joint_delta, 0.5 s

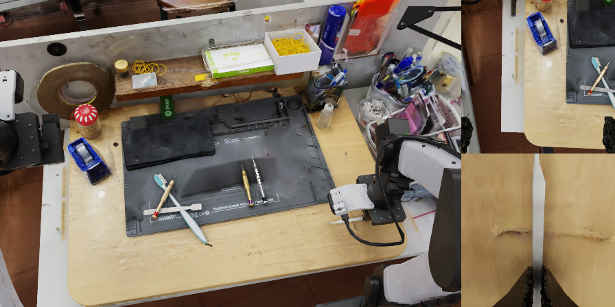R joints -16 81 38 -46 0 -104, 191 -298 13, 0 0 -100, 100 -6 0, 8. L joints 13 77 100 -85 6 11, 273 285 313, 47 0 -89, 0 -100 0, 94. Camera -105 56 813, 53 -11 -84, -19 -98 0

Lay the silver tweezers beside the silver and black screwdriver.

R497471554410496496492
